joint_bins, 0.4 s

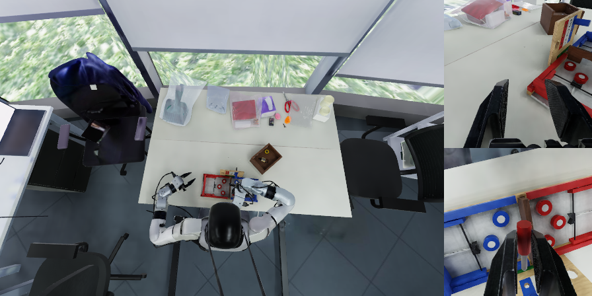R joints -69 -62 58 -35 3 -2 80, 169 -48 90, -14 28 -95, 24 94 24, 12. L joints 15 58 11 -8 -47 -3 -51, 247 188 95, 61 -76 -23, -78 -63 1, 37. Camera 70 26 1122, 32 0 -95, 5 -100 1

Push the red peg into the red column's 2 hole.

96 155 158 158 122 121 122 0 128 128 128 128 128 128 128 116
